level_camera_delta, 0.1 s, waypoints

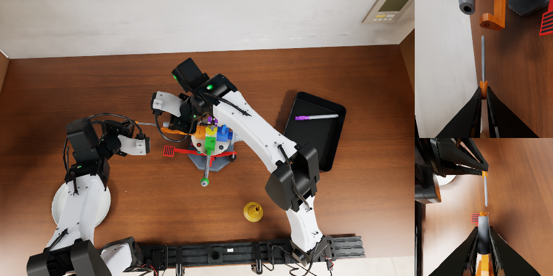R -100 717 325, -56 83 -1, 11 9 99, 19. L -228 737 335, 32 53 79, -6 84 -54, 10. Camera 903, 0 93 37, 100 0 0

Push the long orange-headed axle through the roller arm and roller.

R498503498500500499481 L500500500500500501490
